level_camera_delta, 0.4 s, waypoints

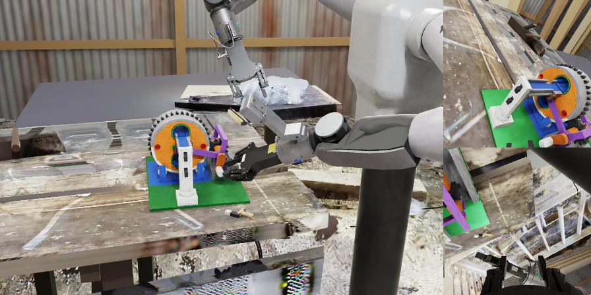R 75 312 1158, 35 84 -43, 93 -35 6, 45. L 18 435 1005, -77 46 45, 21 -48 85, 23. Camera 531, 0 36 93, 100 0 0

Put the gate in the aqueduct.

R500500500500500500501 L500501483462519471501
